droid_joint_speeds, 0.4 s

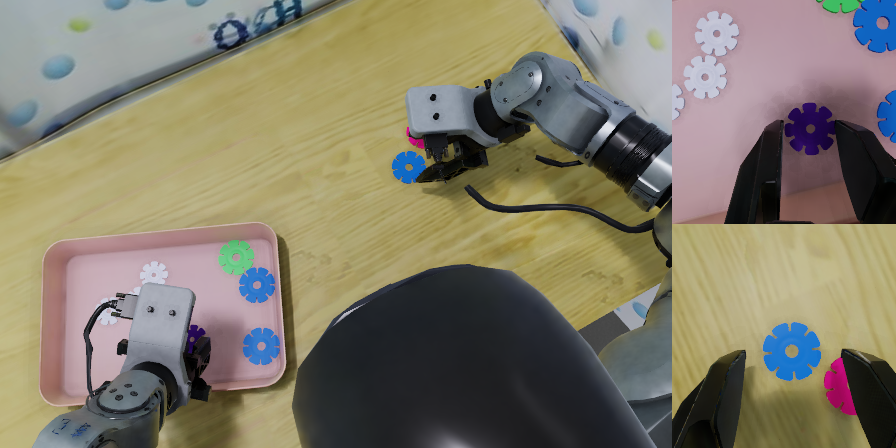R joints -48 -56 37 12 21 22 60, 304 -151 41, 17 55 -82, 95 -31 -1, 51. L joints -10 77 -13 -36 -81 54 16, 208 167 37, 40 -27 -87, -55 -84 1, 30. Camera 87 48 713, 25 -11 -96, -39 -92 0

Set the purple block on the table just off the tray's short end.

[0.00, 0.00, 0.00, 0.00, 0.00, 0.00, 0.00, 0.38, -0.25, -0.08, -0.13, -0.02, -0.13, 0.16, 0.15, 0.67]
